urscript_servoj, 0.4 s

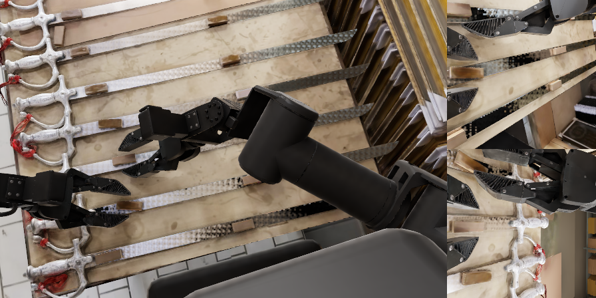R joints -21 -13 48 -96 5 33 49, 368 175 28, 1 81 -59, 100 -1 1, 39. L joints -12 69 -41 -103 15 -9 -63, 277 199 32, -18 -70 -69, -97 25 0, 39. Camera 151 32 802, 24 -5 -97, -21 -98 0
servoj([-0.3751, -0.2219, 0.8433, -1.6695, 0.0904, 0.5714, 0.8610]) # right
rq_move(163) # right
servoj([-0.2037, 1.1958, -0.7182, -1.7915, 0.2622, -0.1491, -1.0939]) # left
rq_move(163) # left

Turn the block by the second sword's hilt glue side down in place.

servoj([-0.4039, -0.2461, 0.8789, -1.6719, 0.0362, 0.5757, 0.8226]) # right
rq_move(161) # right
servoj([-0.2166, 1.1743, -0.7280, -1.7682, 0.2393, -0.1595, -1.1036]) # left
rq_move(239) # left
